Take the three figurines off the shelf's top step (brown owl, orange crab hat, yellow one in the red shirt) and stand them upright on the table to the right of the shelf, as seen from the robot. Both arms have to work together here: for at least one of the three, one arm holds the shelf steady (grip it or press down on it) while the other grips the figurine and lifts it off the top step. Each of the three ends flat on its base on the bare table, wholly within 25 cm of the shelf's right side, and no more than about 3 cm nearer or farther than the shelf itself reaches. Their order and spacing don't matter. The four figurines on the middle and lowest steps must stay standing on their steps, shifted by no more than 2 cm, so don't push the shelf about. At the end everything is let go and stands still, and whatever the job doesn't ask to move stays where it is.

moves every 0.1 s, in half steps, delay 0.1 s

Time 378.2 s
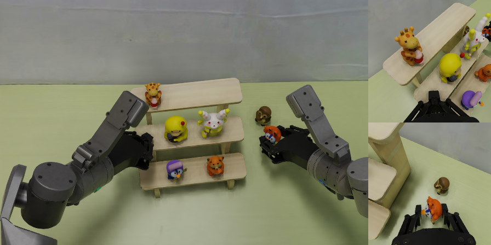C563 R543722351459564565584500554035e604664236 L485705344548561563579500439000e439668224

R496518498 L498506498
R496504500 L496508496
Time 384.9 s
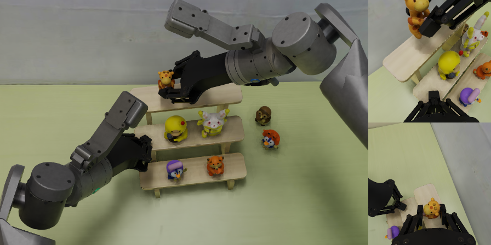C563 R497681357427565522528499596029e592641277 L484703342548563561579499439000e438668223

R615506492500544500490 L468436473502502498514
R615506492500546500490 L459436468502502498506
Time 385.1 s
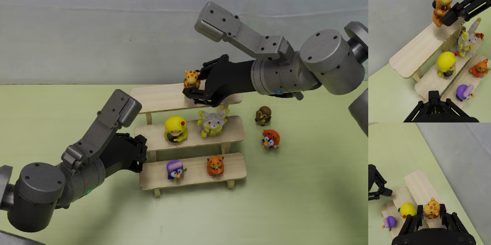C563 R506681357431565531540498592029e599645272 L482698340548563561579499439001e436667221

R615506492502546502490 L438452472504500500507
R615508492502544502490 L430466478
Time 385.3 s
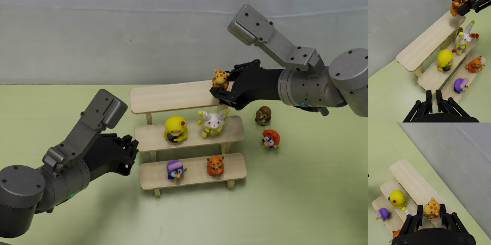C563 R521681357439564546558498581029e606650261 L476692336549562561579499438006e431665218

R602522483500540500490 L435482484502498502509
R589532474498536500490 L447486489502498502507
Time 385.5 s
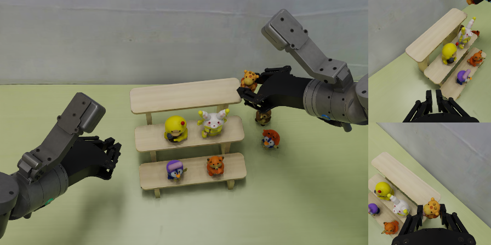C563 R533682357447564556570497571029e609655253 L469691334548562562579499439010e428663215

R559560451498526500490 L472490495502500500519
R538580439500518500490 L490492501502500500515
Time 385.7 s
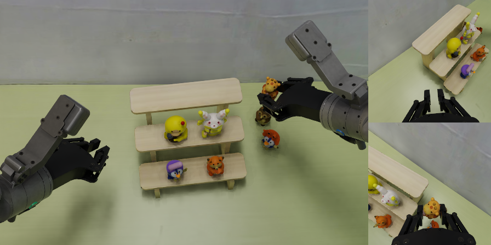C563 R538685354451564560576497565029e610657246 L466690333548563562579500439017e426662214

R523596426498514500490 L502494502502502498524
R521598426498514500490 L502494502502502498517
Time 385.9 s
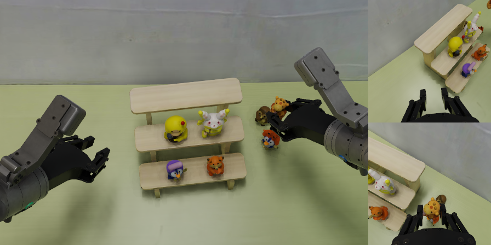C563 R543696347456564564581496559029e610661235 L466690333548562562579500439034e426662214

R514600437498510502490 L500494502502500500524
R511600449496508502490 L500492502502500500516
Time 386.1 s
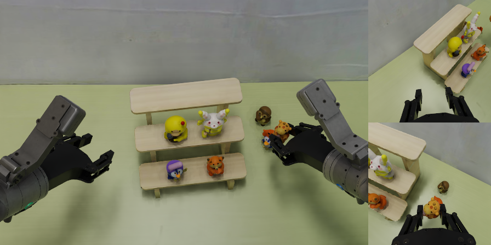C563 R544703342458563565582496557029e610662229 L465690333548562562579500439045e426662214

R507594470 L500494502500500500524
R499588484 L500498502500500500517
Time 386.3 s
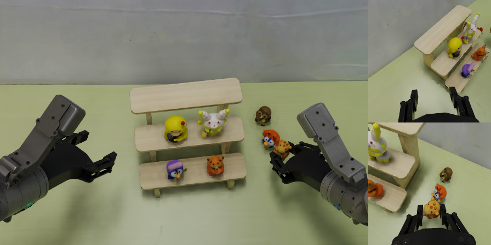C563 R545715337460564565584497554029e609663224 L465690333548562562579500439062e426662214

R499568494 L502498502500500500510
R497552494
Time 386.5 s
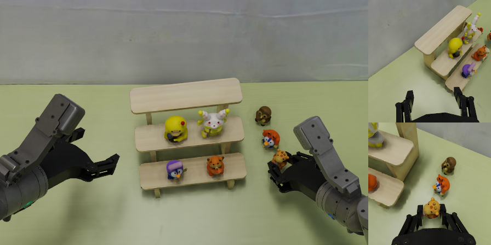C563 R546722337460564565584498554029e608664223 L465689333548562562579500439072e426662214

R496528498
R496516498
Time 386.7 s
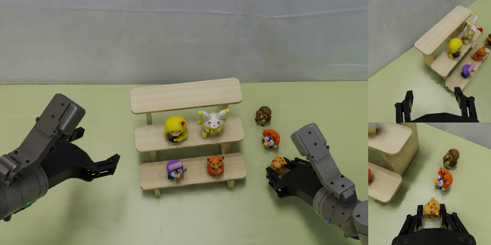C563 R546726337460565565584498554029e607664223 L465689333548562562579500439072e426662214

R496506500
R496504500
